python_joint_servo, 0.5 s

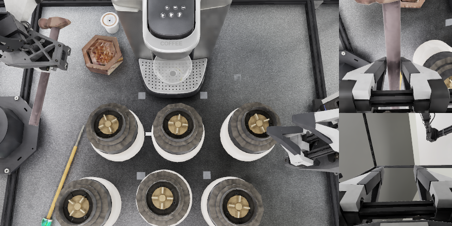R joints 48 -29 63 55 -84 56, -58 -166 359, 25 88 40, -13 44 -89, 46. L joints 29 -31 38 4 76 -52, 119 275 196, 13 -7 -99, -16 -99 5, 19. Camera -163 -2 805, 27 2 -96, 0 -100 -2
right.servo_j([0.836, -0.511, 1.107, 0.964, -1.459, 0.971])
right.gripper.move(0.046)
left.servo_j([0.511, -0.539, 0.666, 0.076, 1.328, -0.916])
left.gripper.move(0.019)

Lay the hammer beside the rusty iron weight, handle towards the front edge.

right.servo_j([0.836, -0.510, 1.107, 0.964, -1.460, 0.971])
left.servo_j([0.692, -0.353, 0.867, 0.069, 1.104, -0.867])
left.gripper.move(0.000)
